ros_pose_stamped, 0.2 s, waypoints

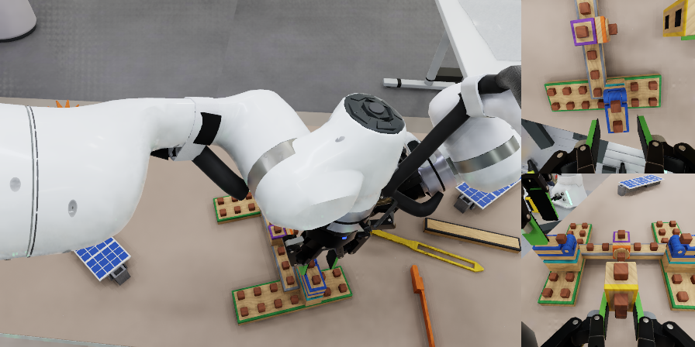R 456 -154 70, -27 82 -50, 95 31 0, 31. L 322 -100 120, -2 7 -100, 32 -94 -7, 49. Camera 7 -29 738, 63 5 -77, 8 -100 0
right_pose: {position: {x: 0.4564, y: -0.1541, z: 0.0701}, orientation: {x: -0.508, y: -0.703, z: -0.294, w: 0.402}}
right_gripper: {position: 0.0314}
left_pose: {position: {x: 0.3219, y: -0.0996, z: 0.1201}, orientation: {x: -0.986, y: -0.162, z: 0.005, w: 0.034}}
left_gripper: {position: 0.0493}

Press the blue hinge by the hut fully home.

right_pose: {position: {x: 0.4565, y: -0.1543, z: 0.0700}, orientation: {x: -0.508, y: -0.703, z: -0.294, w: 0.403}}
right_gripper: {position: 0.0003}
left_pose: {position: {x: 0.3197, y: -0.0946, z: 0.0976}, orientation: {x: -0.987, y: -0.158, z: 0.001, w: 0.002}}
left_gripper: {position: 0.0496}
